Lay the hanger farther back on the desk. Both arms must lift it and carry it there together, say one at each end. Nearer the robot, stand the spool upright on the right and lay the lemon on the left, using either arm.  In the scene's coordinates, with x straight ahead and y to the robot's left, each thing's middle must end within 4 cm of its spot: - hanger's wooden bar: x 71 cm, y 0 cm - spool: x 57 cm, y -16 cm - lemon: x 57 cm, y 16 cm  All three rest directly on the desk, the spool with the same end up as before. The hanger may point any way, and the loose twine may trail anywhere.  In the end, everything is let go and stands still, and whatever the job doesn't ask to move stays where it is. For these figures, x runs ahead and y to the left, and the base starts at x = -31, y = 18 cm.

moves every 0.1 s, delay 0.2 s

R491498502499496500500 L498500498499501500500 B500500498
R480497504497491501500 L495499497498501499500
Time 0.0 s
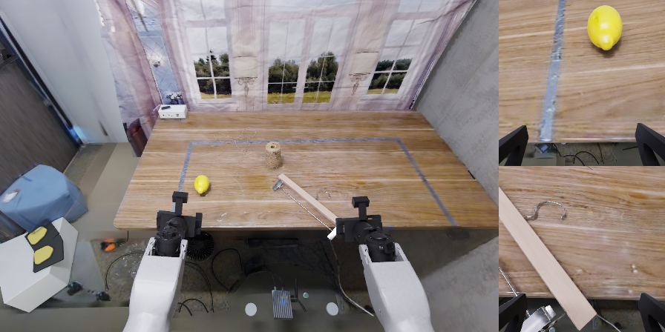C547 R590687363508563577599487500089e580657212 L446686366492561579599514500089e453657215 E500547

R470494508495486500500 L493499494497502499500
R469490511496484499500 L492498493496502500500
R480491510498488500500 L492499495497501500500
R482493509497489499500 L490499494496502500500
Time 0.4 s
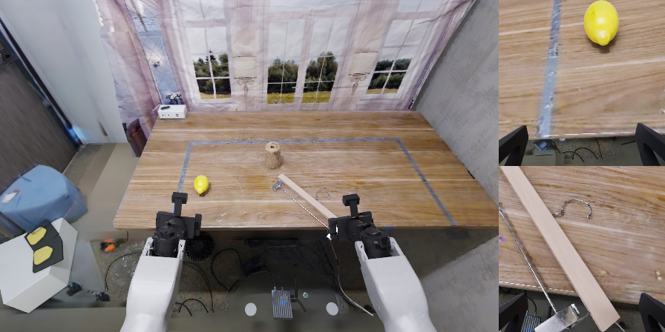C547 R580686364497567574598489514089e584656214 L446686364494564577599513497089e451656214 E500547

R474494508495486499500 L490499491495503499500
R476497506496488499500 L490498493496502500500
R480492510497489498500 L488498493496502500500
R475494509495486498500 L489498490494503499500
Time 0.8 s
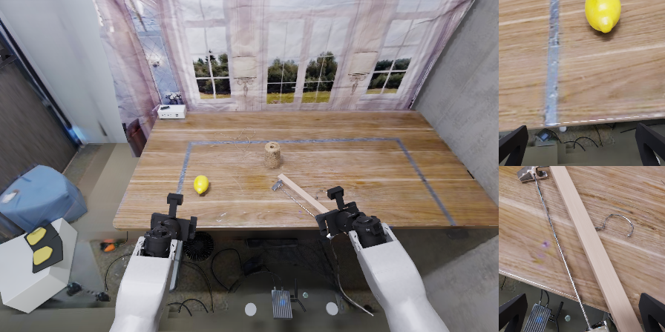C547 R568683367483571569594490533089e592654222 L443686361496568573599513493089e446656213 E500547

R478496507496488499500 L490497492496503499500
R482492511498489498500 L488497492496503500500
R476493511496486498500 L488499490494503499500
R478498506495488498500 L489498492495502499500
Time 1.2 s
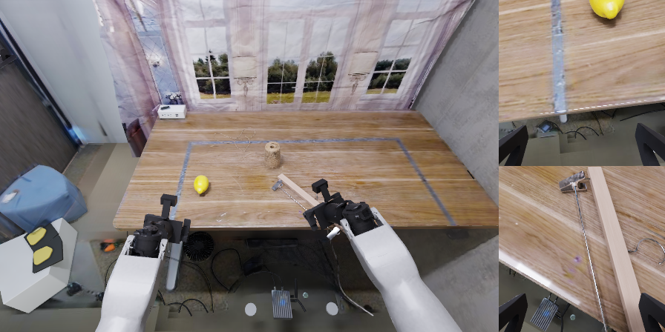C547 R558680370474574562587491548089e598652231 L439686358500573568599511489089e440655213 E500547

R482490512497490498500 L488497493496502500500
R476492512496487497500 L487498490494503500500
R479495508497488498500 L486498490494503501500e416465505
R481490512498489498500 L480498487492503501500e413458507
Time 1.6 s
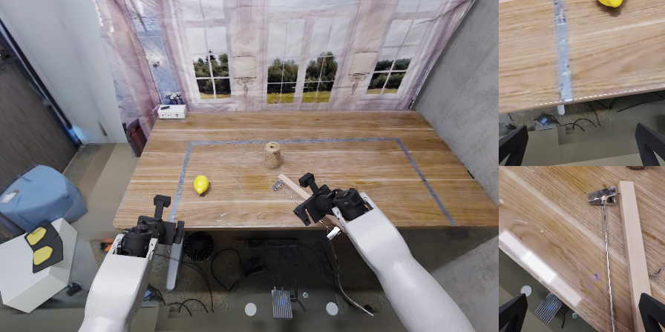C547 R547679372465579551577493564089e603648242 L436685355503577564599508486089e430652212 E500547

R476491512496487497500 L476497485491504501500e414453509
R479497508496489497500 L478497486492504501500e427457509
R480489514499489497500 L477495485491504500500e431455510
R473490512497486497500 L475495485491504500500e435453510
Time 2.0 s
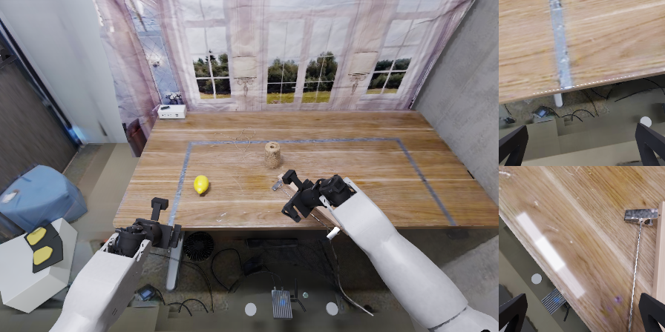C547 R536678374459583539563495577089e606642255 L434686352506581559598506482089e411643213 E500547

R476494508497488497500 L479495488493503501500e447458510
R479489514499489497500 L479494489493503501500e455461509
R473490513498486497500 L480493490493503500500e461464509
R477493510497489497500 L483492496496502501500
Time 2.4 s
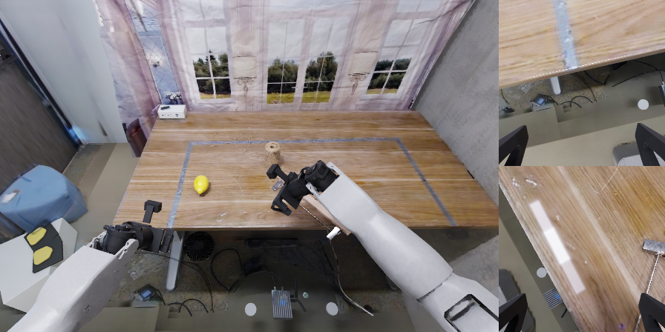C547 R526675377457586528550496587089e605636267 L429686346509586550597503478089e394632215 E500547

R477489511499491498500 L487493499498502501500
R479492509498491498500 L495497498e483480507
R481497506498491497500 L497499496497501499500e481477509
R484495507499492498500 L491496499
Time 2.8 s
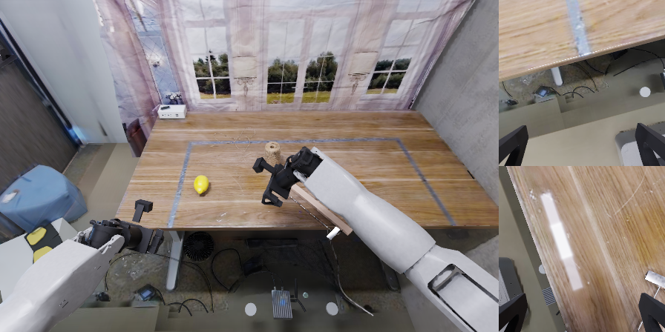C547 R517672380457588519536498593089e601629278 L425685344510589545597502475089e384622218 E500547

R488496505499495499500 L490491506
R492498504499496499500e489497507 L495495503500500501500e487482509
R493500502499496499500e490499505 L498498500e484478511
R491501500499496499500 L495495502499501500500
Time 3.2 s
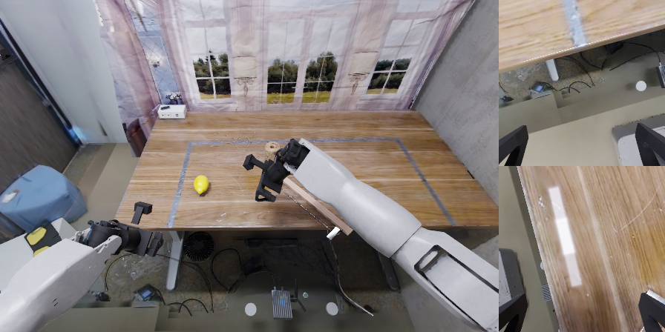C547 R511671382458590513527498596089e596625285 L424685342511590542597501474089e379617219 E500547

R492500500499496499500 L491490508
R492499502499496499500 L496493505e490483509
R493498503499497499500 L498497501e488480510
R495498502 L495495503500501500500
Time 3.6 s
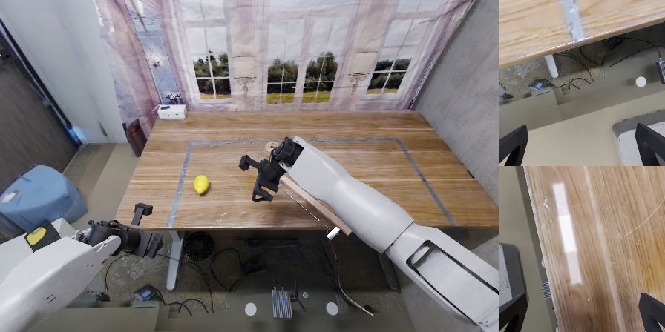C547 R508671382459591510522499598089e593624287 L424685341511591541596500473089e375611222 E500547

R498500500 L494491509
R500503499 L498494506
R500504498 L500497503
R500503498 L500497503
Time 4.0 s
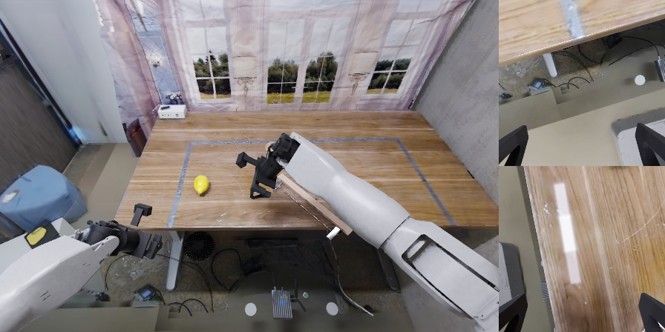C547 R507669383459591509521499598089e592623289 L423685341512591540596500472089e372606224 E500547

R500502499 L500498502
hold
B505498500
B509496500
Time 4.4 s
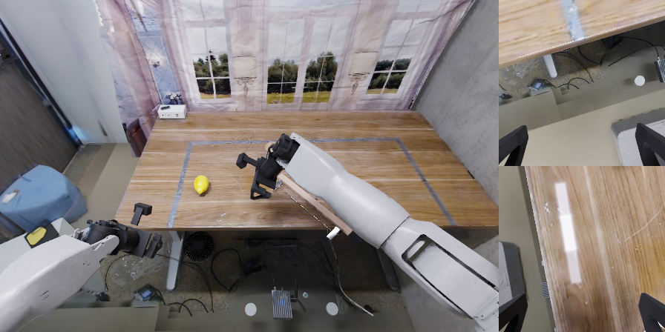C547 R507670383459591509520500598089e592623289 L423685341512591540596499472089e372606225 E500547

B513494500
B516492500
B518491500
B518491500
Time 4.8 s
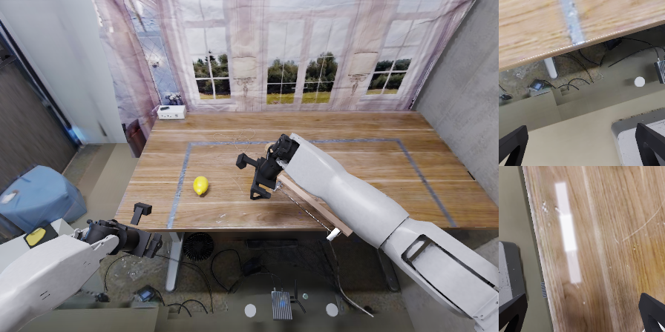C547 R507670383459591509520500598089e592623289 L424685341512591540596499472089e373606225 E500547

B518491500
B518491500
B518491500
B518491500
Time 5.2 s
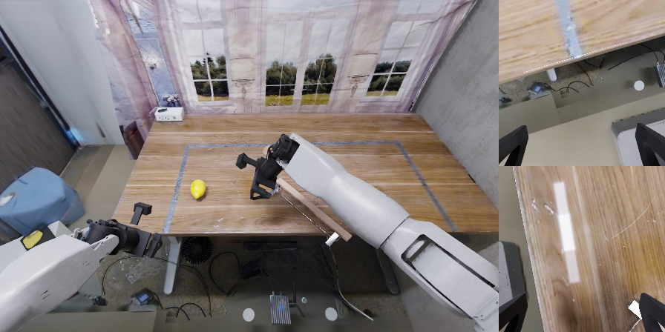C547 R504667379459591508519500598089e590620286 L421682337512591540596499473089e371603220 E500547

B518491500
B518491500
B517491500
B517491500
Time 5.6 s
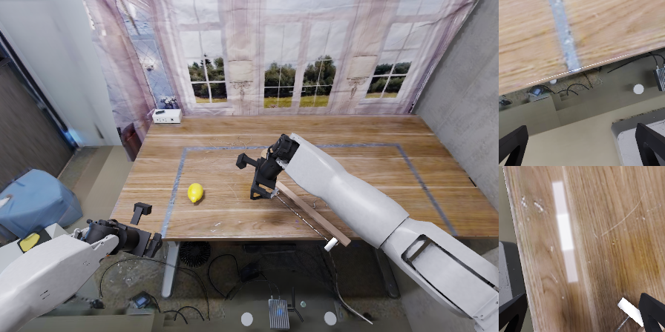C547 R503669382459591508519500598089e589621289 L421684340512591540596499473089e370605223 E500547

B517491500
B518491500
B518491500
B518491500
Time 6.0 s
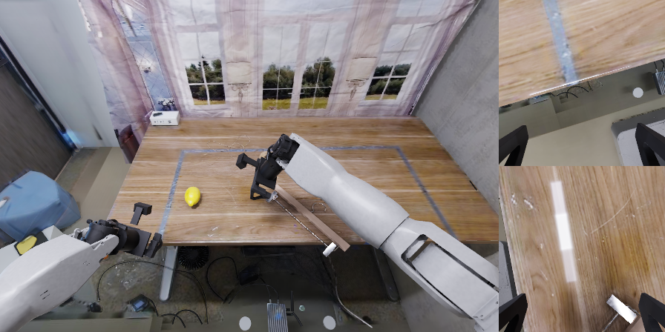C547 R507669382459591509520500598089e591621288 L424684341512591540596499472089e372605224 E500547

B518491500
B518491500
B518491500
B518491500
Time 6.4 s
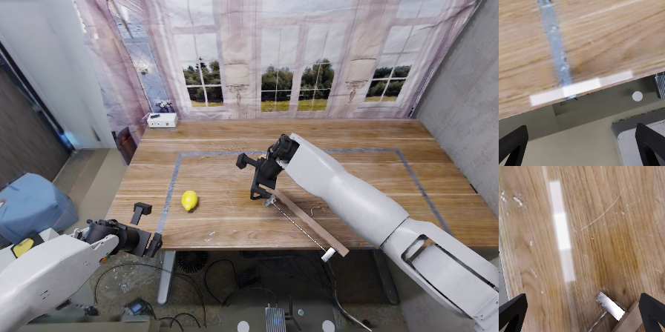C547 R504668378459591508520500598089e589620284 L421682336512591540596499472089e370604220 E500547

B517491500
B517491500
B517491500
B518491500
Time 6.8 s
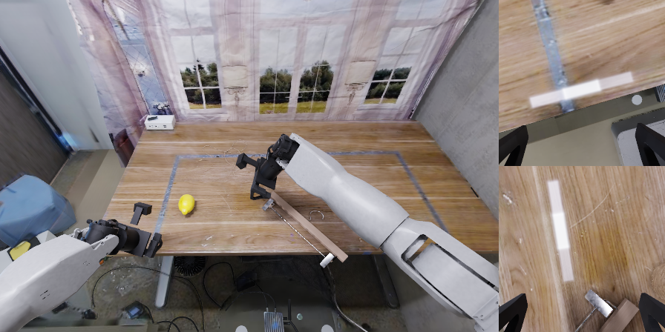C547 R509670380459591508520500598089e594623286 L426685339512591540596499472089e375607222 E500547

B518491500
B518491500
B518491500
B518491500
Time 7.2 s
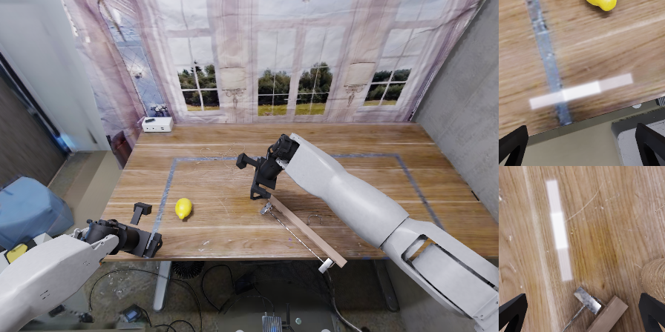C547 R505667382459591509520500598089e590620288 L422682340512591540596499472089e370603224 E500547

B518491500
B518491500
B517491500
B517491500
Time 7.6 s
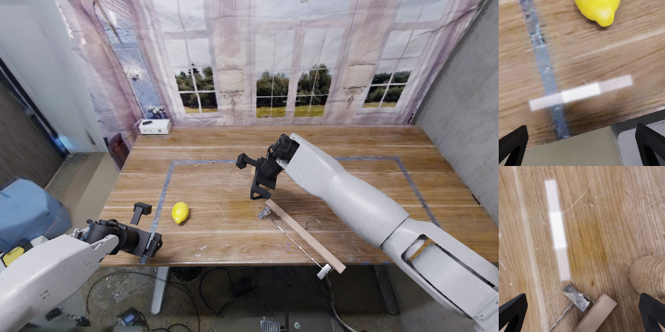C547 R503668383459591508520500598089e588620289 L420682341512591540596499472089e369604224 E500547

B517491500
B518491500
B518491500
B518491500
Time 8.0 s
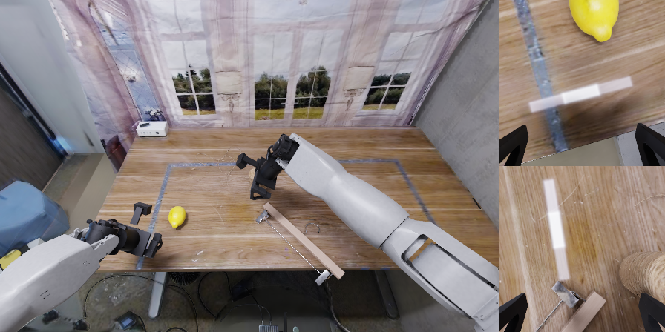C547 R504667379459591508519500598089e590620286 L421682337512591540596499473089e371604220 E500547

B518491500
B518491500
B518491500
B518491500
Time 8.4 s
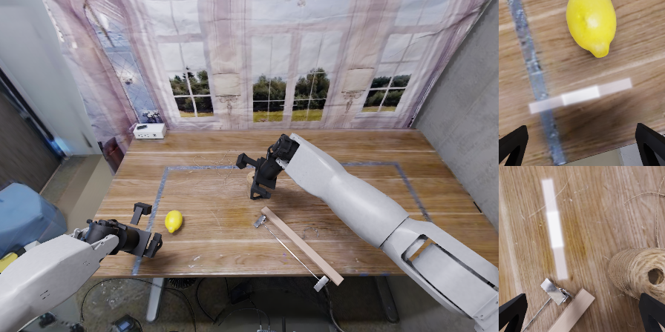C547 R506665382459591509520500598089e591617288 L423679341512591540596499472089e371601224 E500547

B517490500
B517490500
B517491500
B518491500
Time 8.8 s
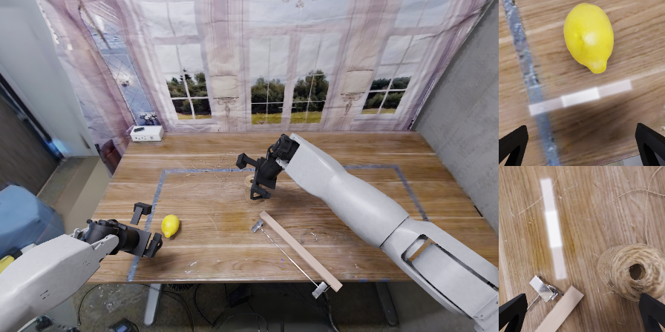C547 R501671381459591508519500598089e587624288 L418686339512591540596499473089e368608222 E500547

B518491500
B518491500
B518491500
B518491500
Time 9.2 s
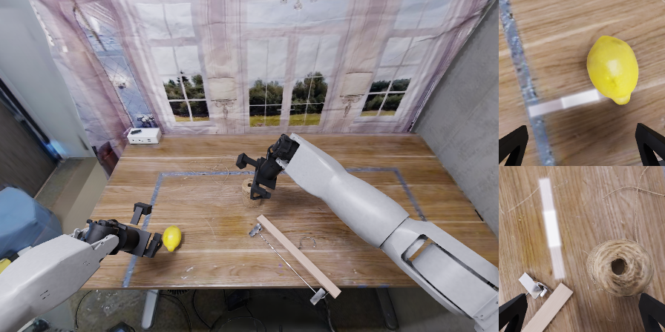C547 R506670384459591508519500598089e592623291 L423685342512591540596499473089e373606225 E500547

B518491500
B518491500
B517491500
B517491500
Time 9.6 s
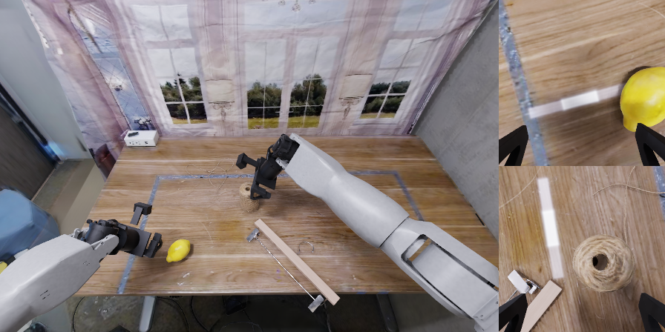C547 R503667377459591508519500598089e589619284 L420681335512591540596499473089e370603218 E500547

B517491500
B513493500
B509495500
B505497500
